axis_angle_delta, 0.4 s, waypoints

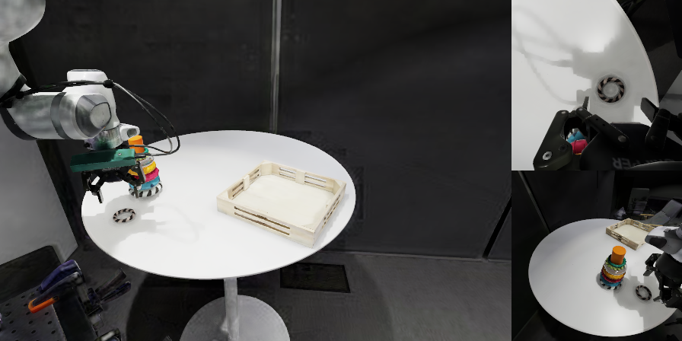R 375 260 60, -1 -1 -100, -88 47 0, 88. Camera 189 -478 520, 61 63 -48, 72 -69 0

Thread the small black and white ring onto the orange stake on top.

position: -0.1 -0.1 -5.1; rotation: 0.40 -0.61 -0.69 0.4
